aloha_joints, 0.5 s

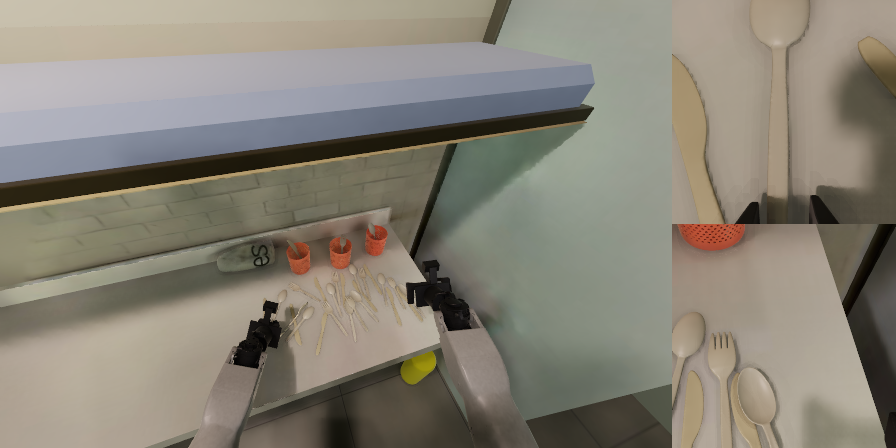R joints 7 -7 3 104 -1 -42 3, 587 -227 153, 80 4 -59, 10 -99 7, 90. L joints -14 15 -3 -94 1 33 6, 516 283 15, 71 -4 -70, -19 -97 -14, 20. Torso joints -135. Base. Camera 157 61 849, 72 0 -70, 0 -100 0
[-0.242, 0.256, -0.056, -1.635, 0.010, 0.570, 0.108, 0.22, 0.126, -0.122, 0.046, 1.809, -0.011, -0.741, 0.048, 0.99, -0.135, 0.000, 0.000, 0.000]

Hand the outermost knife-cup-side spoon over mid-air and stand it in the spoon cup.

[-0.237, 0.254, -0.057, -1.621, 0.009, 0.548, 0.106, 0.24, 0.126, -0.122, 0.046, 1.809, -0.011, -0.741, 0.048, 0.99, -0.135, 0.000, 0.000, 0.000]
